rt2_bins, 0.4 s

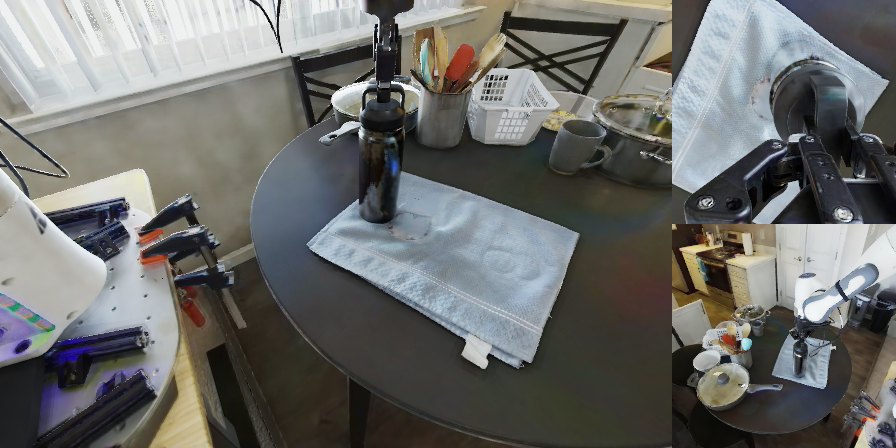R 548 29 267, 0 1 -100, 57 82 1, 20. Camera 226 -408 482, 32 65 -69, 87 -49 -5

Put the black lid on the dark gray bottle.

0 128 128 128 128 128 128 255
